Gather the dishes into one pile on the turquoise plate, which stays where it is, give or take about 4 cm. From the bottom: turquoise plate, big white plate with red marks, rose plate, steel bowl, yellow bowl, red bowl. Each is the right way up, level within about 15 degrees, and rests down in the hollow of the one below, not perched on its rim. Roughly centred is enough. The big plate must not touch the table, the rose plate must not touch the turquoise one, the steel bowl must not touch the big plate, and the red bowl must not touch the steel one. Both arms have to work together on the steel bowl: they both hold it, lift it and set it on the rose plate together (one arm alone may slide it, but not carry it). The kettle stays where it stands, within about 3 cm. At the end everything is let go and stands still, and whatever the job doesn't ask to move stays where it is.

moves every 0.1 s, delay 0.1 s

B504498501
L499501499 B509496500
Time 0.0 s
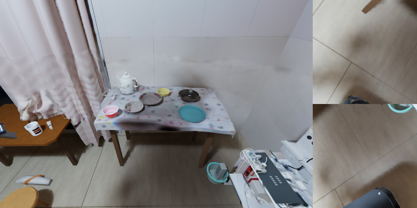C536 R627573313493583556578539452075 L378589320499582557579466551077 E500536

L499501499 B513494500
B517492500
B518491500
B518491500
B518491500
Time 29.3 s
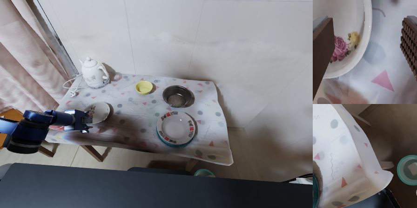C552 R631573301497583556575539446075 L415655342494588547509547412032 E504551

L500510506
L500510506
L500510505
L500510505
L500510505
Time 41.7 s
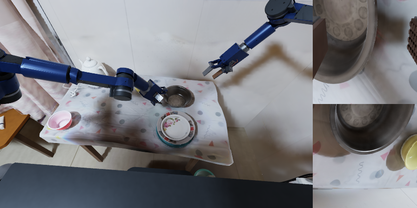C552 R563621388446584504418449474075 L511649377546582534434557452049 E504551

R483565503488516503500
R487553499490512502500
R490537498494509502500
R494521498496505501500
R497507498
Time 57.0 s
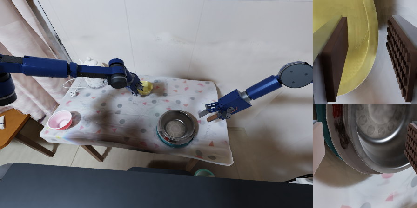C552 R555635336442582504419442506049 L474661403517590540464544418025 E504551

R507492501 L502506502
R507492500 L501504501500500500475
R508492500 L500501500500500500475
R508492501 L500500500500500500486
R507492501 L500501500500500500495
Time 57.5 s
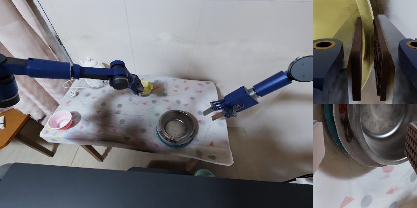C552 R559631336442582504419442506049 L475663403517590540464544418006 E504551

R507492500 L500500500500500500495
R507492500 L500500500500500500495
R507492501 L500496500
R508492501 L500491500
R508492500 L499488500
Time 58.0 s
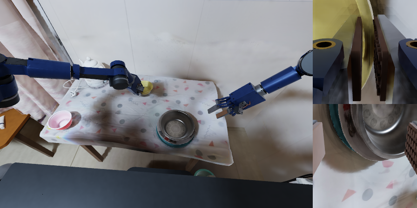C552 R563627336442582504419442506049 L475662403517590540463544418006 E504551

R508492500 L500486501
R507492501 L500487501
R507492501 L500487500
R507492500 L500487500
R507492500 L500486501
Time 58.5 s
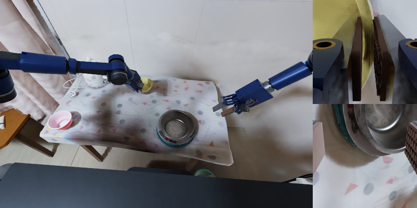C552 R567622336442582504419442506049 L475655403517590540463544418006 E504551

R508492501 L500486501
R508492501 L500487501
R507491500 L500487500
R507492500 L500486500
R507492501 L500486501
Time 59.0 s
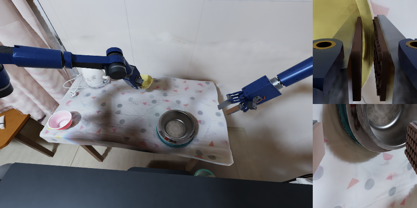C552 R571618335442582503418442506049 L475648403517590540463544418006 E504551

R508492501 L500487501
R508492500 L500486500
R507492500 L501486500
R504495501 L501492501
R501498501 L500498501
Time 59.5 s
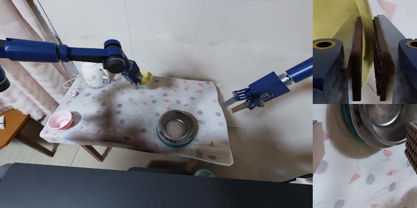C552 R575614335442582503418442506049 L475642403517590540463544418006 E504551

hold
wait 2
L513499487500505500495
L546499452500516500495
L575497411500528500495
L584494379501536499495
